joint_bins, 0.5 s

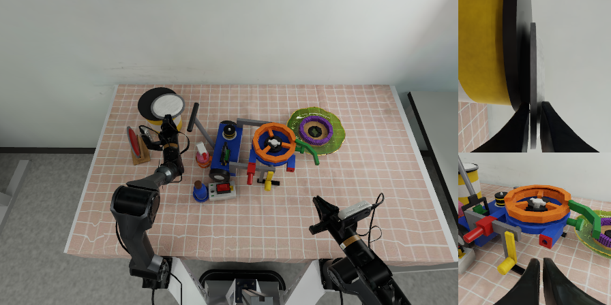R joints 29 15 -14 -15 18 16, 182 -213 215, 88 39 -27, 40 -91 0, 3. L joints -8 109 -52 -26 -53 -76, 516 288 174, 98 18 -6, 6 -1 100, 8. Camera -42 36 947, 47 2 -88, 1 -100 -2

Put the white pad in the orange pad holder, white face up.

128 128 128 128 128 128 9 128 125 127 128 132 129 0
